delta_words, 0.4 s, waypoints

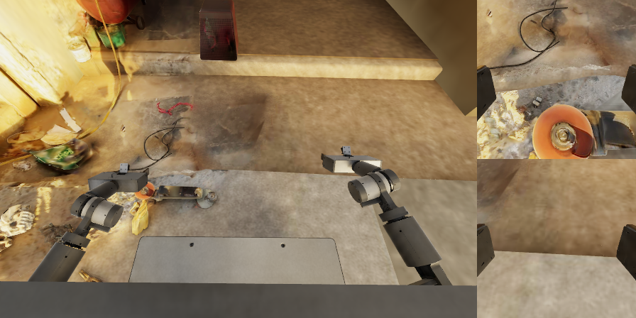R 389 672 460, 1 70 72, 100 0 -1, 86. L -412 713 413, -3 68 73, 100 4 1, 86. Base. Camera 909, 0 83 56, 100 0 0

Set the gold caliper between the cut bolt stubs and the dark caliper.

R down 4 L left 1 down 4 tipaway 0 B500500500
